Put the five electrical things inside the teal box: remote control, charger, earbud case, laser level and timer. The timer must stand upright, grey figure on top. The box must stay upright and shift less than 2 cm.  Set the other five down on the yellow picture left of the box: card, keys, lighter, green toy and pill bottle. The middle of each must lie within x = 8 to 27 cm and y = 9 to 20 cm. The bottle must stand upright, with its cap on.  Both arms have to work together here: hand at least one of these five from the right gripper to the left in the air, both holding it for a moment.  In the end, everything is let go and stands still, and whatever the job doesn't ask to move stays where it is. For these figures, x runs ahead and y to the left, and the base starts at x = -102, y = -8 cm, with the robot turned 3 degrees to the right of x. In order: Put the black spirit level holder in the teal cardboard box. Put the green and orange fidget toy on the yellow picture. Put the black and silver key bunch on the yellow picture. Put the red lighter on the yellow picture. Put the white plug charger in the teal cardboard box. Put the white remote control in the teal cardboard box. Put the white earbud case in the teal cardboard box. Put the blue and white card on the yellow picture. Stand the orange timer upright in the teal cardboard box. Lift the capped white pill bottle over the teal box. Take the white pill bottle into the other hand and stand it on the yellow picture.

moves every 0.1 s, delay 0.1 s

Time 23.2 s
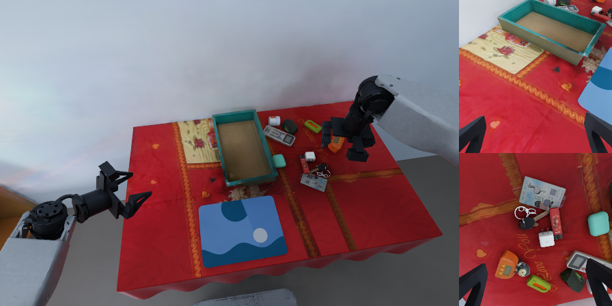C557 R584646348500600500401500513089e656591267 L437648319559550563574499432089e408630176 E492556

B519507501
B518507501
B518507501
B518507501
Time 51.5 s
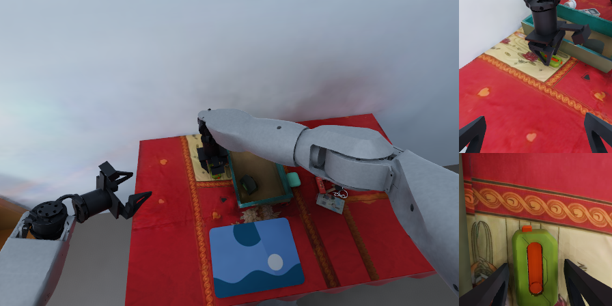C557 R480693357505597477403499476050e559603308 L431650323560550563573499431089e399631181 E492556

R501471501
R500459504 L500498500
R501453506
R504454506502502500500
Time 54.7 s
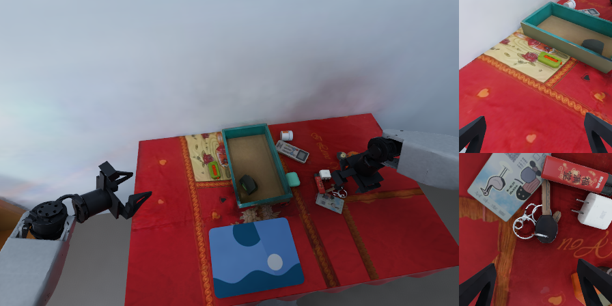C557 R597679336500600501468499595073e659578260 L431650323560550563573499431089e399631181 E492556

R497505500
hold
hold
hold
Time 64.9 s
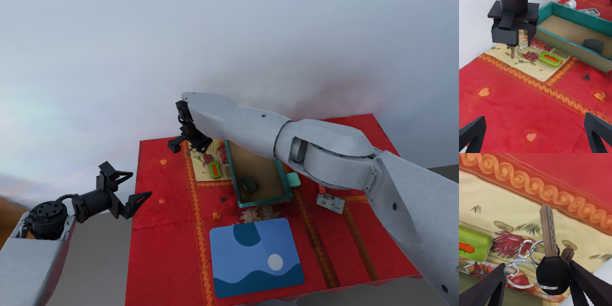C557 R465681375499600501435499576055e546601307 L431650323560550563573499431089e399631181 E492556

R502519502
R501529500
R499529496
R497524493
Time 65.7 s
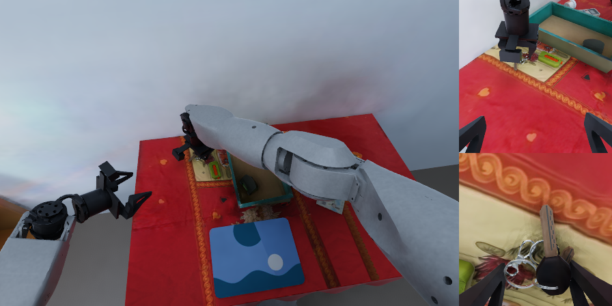C557 R466694375500600500435499576055e540604303 L431650323560550563573499431089e399631181 E492556

R499498500499500500512
R499498499
R498498499
R499498499
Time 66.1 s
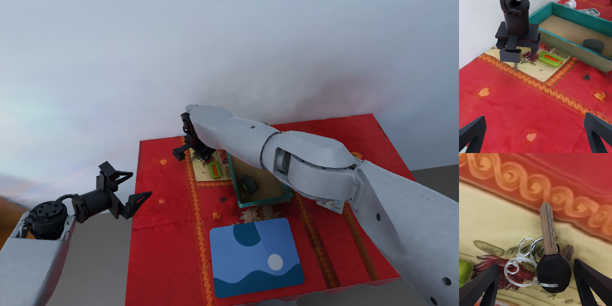C557 R466694375500600500435500576067e539604303 L431650323560550563573499431089e399631181 E492556

R499498499
R499498500
R499498500
R500498500
R500498500
R501498501
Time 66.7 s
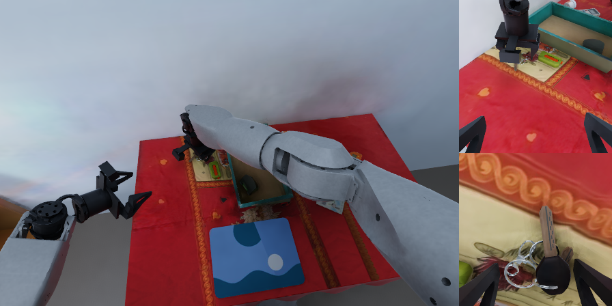C557 R466694375500600500435500576067e539604303 L431650323560550563573499431089e399631181 E492556

R501498501
R501498501
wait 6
R500492500
R500485500
R505469500501499501500
R510456500
R524458499501496500475
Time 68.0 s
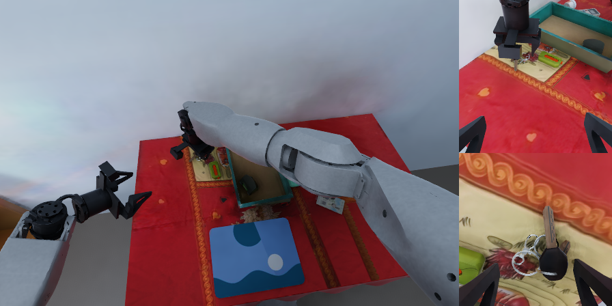C557 R465687373500600499434500575067e544603305 L431650323560550563573499431089e399631181 E492556

R524475502501496500475
R532480498500495500486
R548487487500491500500
R562490479500486500500
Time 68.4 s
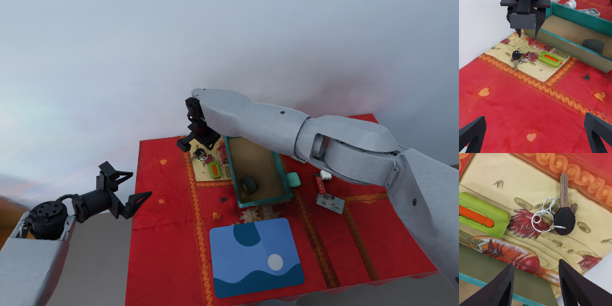C557 R474676373499600501429499570041e561600310 L431650323560550563573499431089e399631181 E492556

R578497477500484499500e587498494
R589500475500482499500e594496488
R591501473500481499500e593494484
R574503475500484499500e576494484
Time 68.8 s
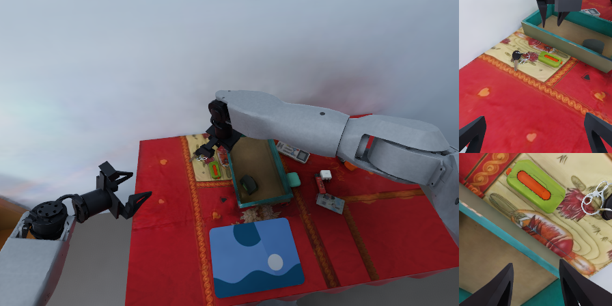C557 R492673367498600501419498558041e583599309 L431650323560550563573499431089e399631181 E492556

R574503473499484499500e574492481
R558502479499488500500e558493483
R560502480500489500500e557491481
R541502487500493499500
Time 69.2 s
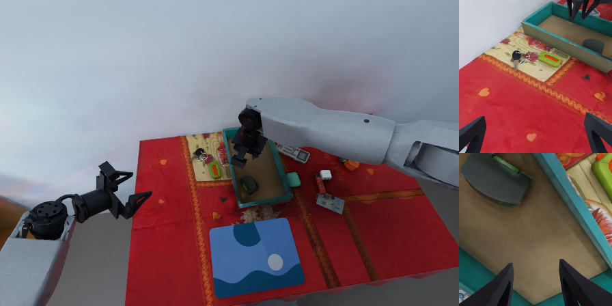C557 R513673359499600500409499542041e604597304 L431650323560550563573499431089e399631181 E492556

R543502486500493499500
R525500489500494500500
R537500485499492500500
R533502489499494500500
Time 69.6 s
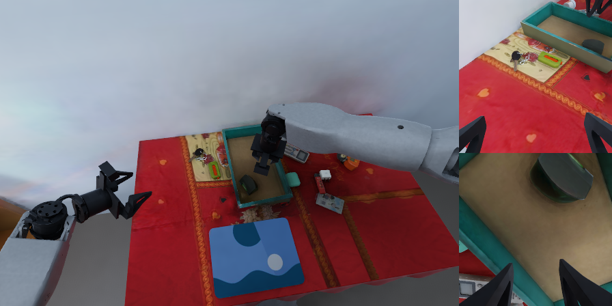C557 R526673355499600501405499532041e618594299 L431650323560550563573499431089e399631181 E492556

R544502486500493500500
R534501489500495500500
R543501483499493499500
R533502487500494500500
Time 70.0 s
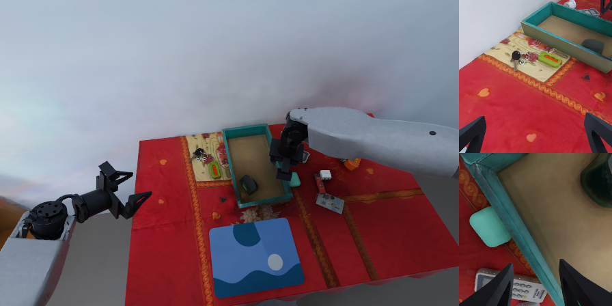C557 R540673350499600501403499523041e629591293 L431650323560550563573499431089e399631181 E492556

R543501484500493500500e532491474
R533501488499494500500
R542502482499493500500
R530501488500495500500
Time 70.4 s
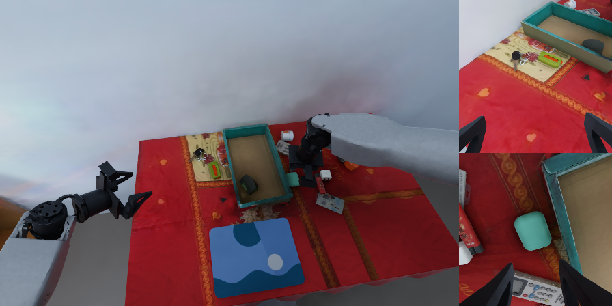C557 R554674345499600501401499512041e639587285 L431650323560550563573499431089e399631181 E492556

R543500484500493499500
R533502487499494499500
R536505485499494499500
R539507485499492500500
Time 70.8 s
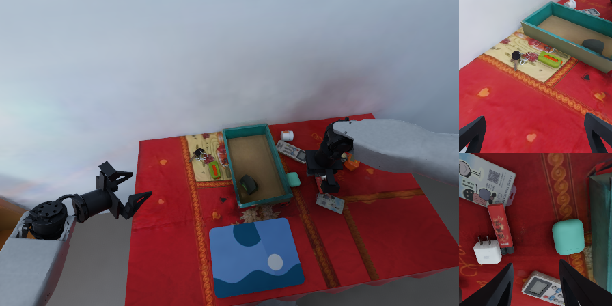C557 R567674341499600501400499503041e648583277 L431650323560550563573499431089e399631181 E492556

R532513487499494500500
R525517490499498499500
R508516494
R499514495
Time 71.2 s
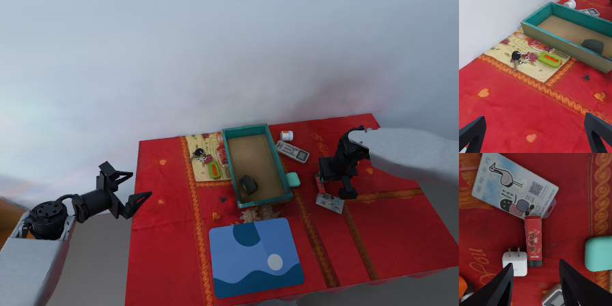C557 R577678338499600501400499496041e652581271 L431650323560550563573499431089e399631181 E492556

R497509497
R498507498
R499504498
R500502498
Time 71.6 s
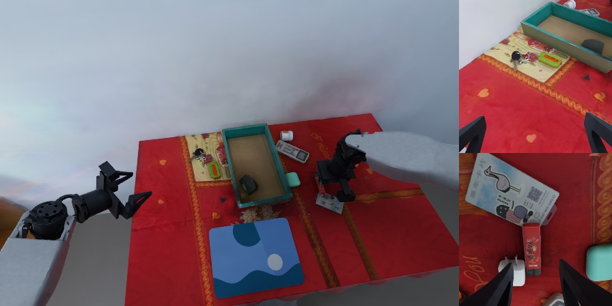C557 R577681337499600501400499495041e652582272 L431650323560550563573499431089e399631181 E492556

R499501497
R499501497
R500501498
hold
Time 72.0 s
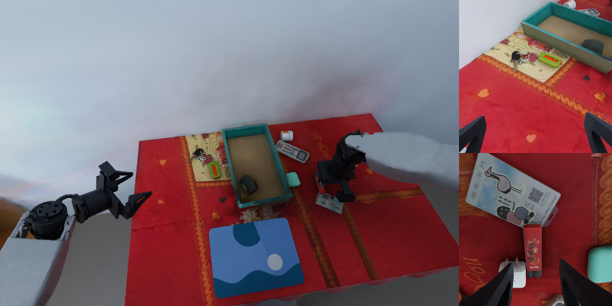C557 R577681337499600500400499495041e652582272 L431650323560550563573499431089e399631181 E492556

hold
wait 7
R500502500
R500505501
R500515501
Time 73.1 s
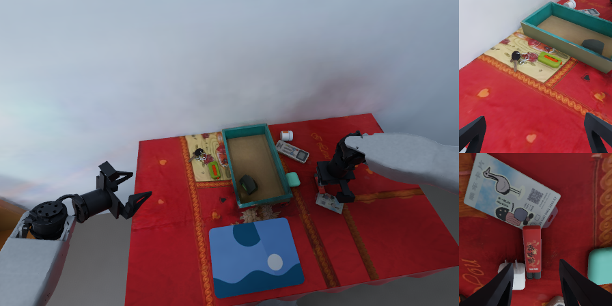C557 R577682337499600500400499495041e651583272 L431650323560550563573499431089e399631181 E492556

R500523500
R500525499
R500523498
R499515499
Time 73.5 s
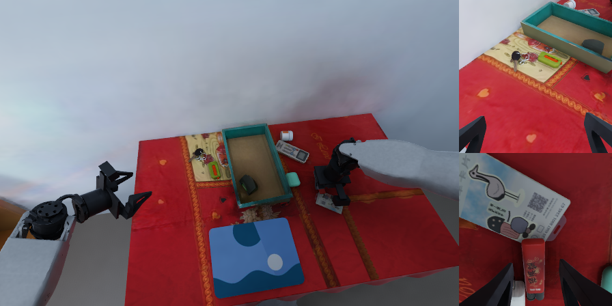C557 R577691337499600500400499495041e649586273 L431650323560550563573499431089e399631181 E492556

R499508500
R499504500
R500502501
R500501500500500500481
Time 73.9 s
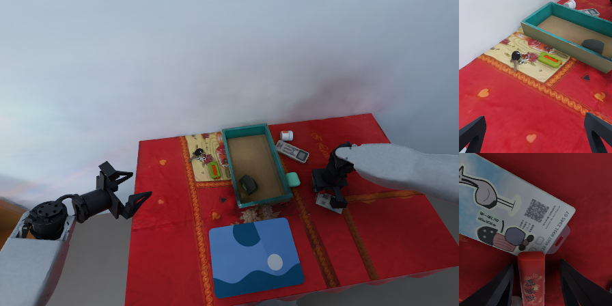C557 R577695337499600500400499495041e648588273 L431650323560550563573499431089e399631181 E492556

R500501501500500500481
R498501500500500501487
R495501498e500502497
R495500498
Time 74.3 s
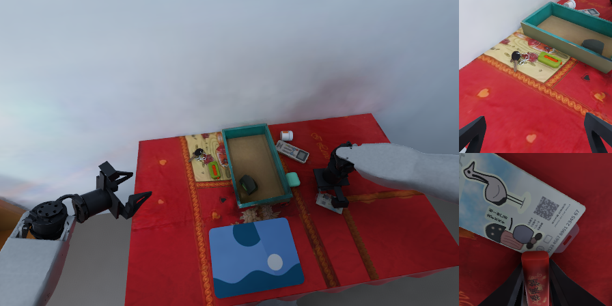C557 R578695338501600500400501495022e648588273 L431650323560550563573499431089e399631181 E492556

R496501496
R496500498500500501487
R496500498500500501487
R497500498500500501489
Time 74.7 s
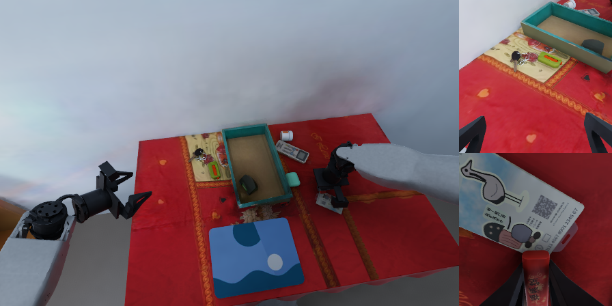C557 R578695338500600500400500495021e648589273 L431650323560550563573499431089e399631181 E492556

R496499498500500501489
R496500498500500501489
R497500498
R497500498
R497500498
R497500498
R497500498
R497500499
R498500498
R497500498
R497500498
R498500498
R498500498
R497500498
R497500499
R498494499
R497487498
R494473502
R491461505
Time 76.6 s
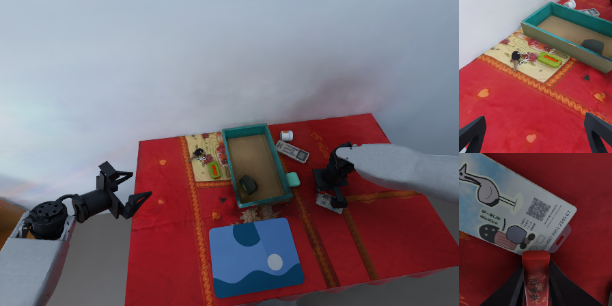C557 R577694336500600500400500495020e648588273 L431650323560550563573499431089e399631181 E492556

R479453515
R466450522
R452462524
R440473523
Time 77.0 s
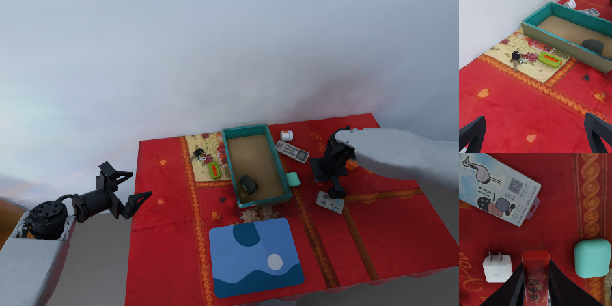C557 R569679341501600500400501496020e646586277 L431650323560550563573499431089e399631181 E492556

R432485524
R430491526
R428493529
R424492530e437516538
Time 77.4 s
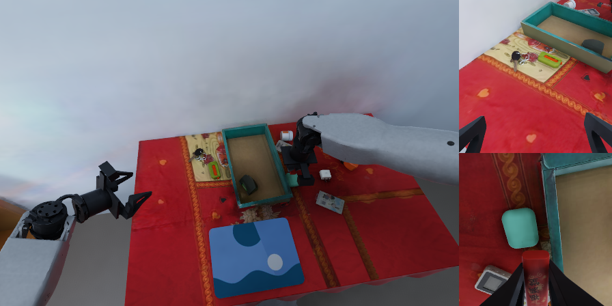C557 R545675348500600500400500495020e632591290 L431650323560550563573499431089e399631181 E492556

R421491531500500501490e433514536
R420491531e429512534
R416491532e422510532
R411491533e415508530
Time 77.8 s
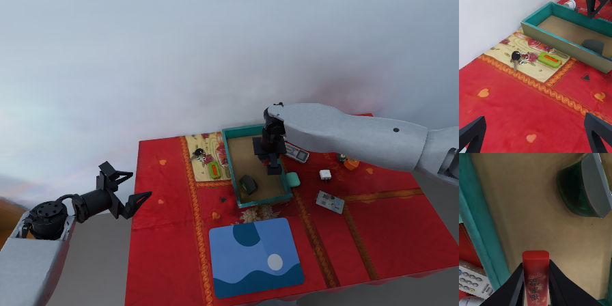C557 R523675357499600499400499495020e612596300 L431650323560550563573499431089e399631181 E492556

R407491534e408505528
R402490535e400502525
R406492533e401499520
R410495531e401497516
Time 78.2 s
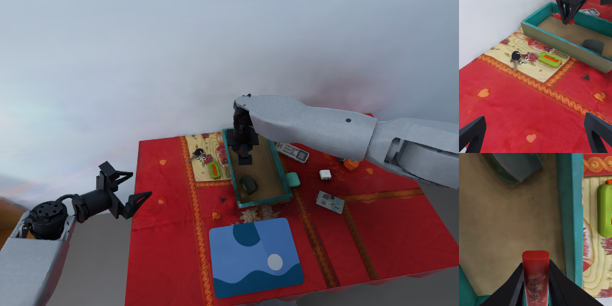C557 R502675366499600499400499496020e591599308 L431650323560550563573499431089e399631181 E492556

R424501526e414497510
R438506520e427497505
R457508513e448498502
R476509507e469499500
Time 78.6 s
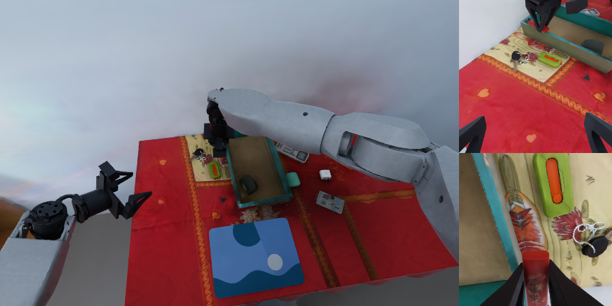C557 R483677373498600499400498496020e571599311 L431650323560550563573499431089e399631181 E492556

R493504502
R505501504
R507499504
R506498504
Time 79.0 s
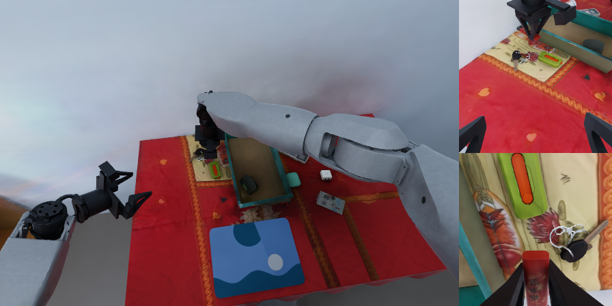C557 R477680373498600499400498495020e563599311 L431650323560550563573499431089e399631181 E492556

R504497503
R503496502
R503496502
R503497502
R503497502
R502497502
R502498501
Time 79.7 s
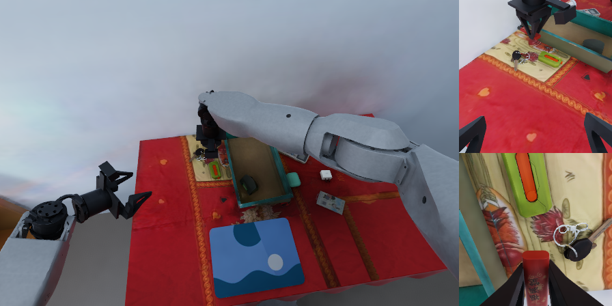C557 R478680374498600499400498495020e563599311 L431650323560550563573499431089e399631181 E492556

R501498500
hold
hold
hold
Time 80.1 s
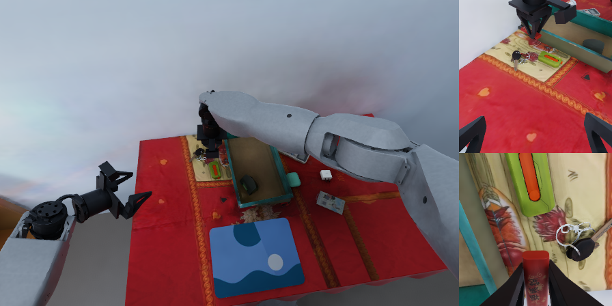C557 R479680374498600499400498495020e563599311 L431650323560550563573499431089e399631181 E492556

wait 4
R500503500
R501507501
R500520501
R500533499
R498534494
